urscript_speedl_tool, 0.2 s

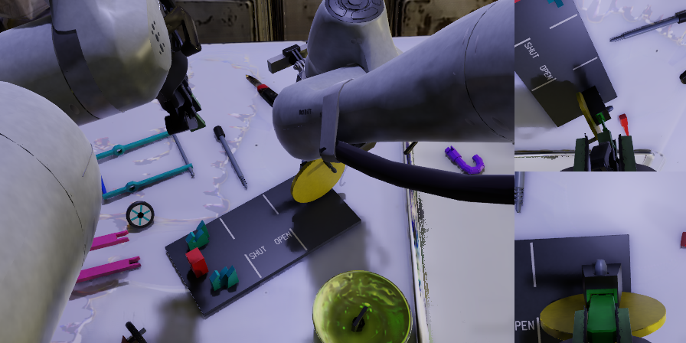R 36 691 608, -13 96 23, 86 0 51, 20. L -139 510 518, 13 95 29, -19 -26 95, 22. Camera 846, -7 78 63, 100 9 0

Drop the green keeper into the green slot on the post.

speedl(in_tool([-0.006, -0.001, 0.016, 0.00, 0.00, 0.00]), a=5) # right
rq_move(255) # right
speedl(in_tool([0.000, 0.004, -0.001, -0.02, 0.01, 0.00]), a=5) # left
rq_move(192) # left
